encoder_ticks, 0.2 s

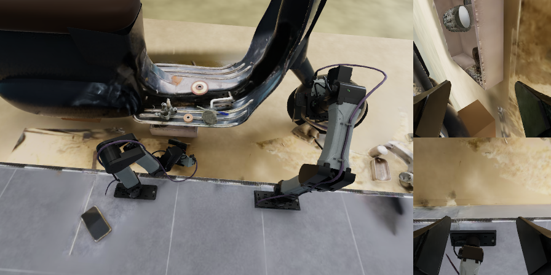R joints -12 85 109 -88 -5 -10, 267 -388 231, 45 -1 -89, -1 -100 1, 87. L joints -52 95 12 42 -30 65, 261 186 -78, 80 -22 -56, -55 12 -82, 84. Camera -197 -7 866, 49 2 -87, 6 -100 1
1911,3012,3288,1048,1993,1931,87,1454,3126,2190,2523,1711,2793,84

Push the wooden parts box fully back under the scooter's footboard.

done
